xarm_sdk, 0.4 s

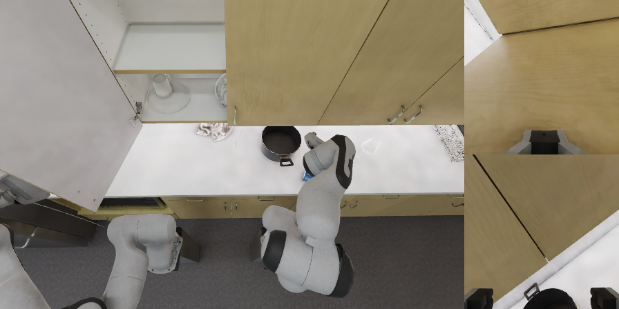R 378 -464 381, 94 -12 -32, -27 -82 -50, 78. L 131 541 570, 56 -80 -22, 9 -21 97, 0. Camera -160 -46 1230, 48 -1 -88, -1 -100 1
right.set_servo_cartesian([378.0, -464.4, 381.5, -122.4, -53.4, -70.2])
right.set_gripper_position(850)
left.set_servo_cartesian([130.6, 540.7, 569.8, 102.9, -2.5, 34.3])
left.set_gripper_position(0)

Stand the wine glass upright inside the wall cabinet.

right.set_servo_cartesian([374.9, -520.7, 358.4, -129.7, -57.9, -68.4])
left.set_servo_cartesian([130.5, 540.6, 569.7, 102.9, -2.4, 34.3])
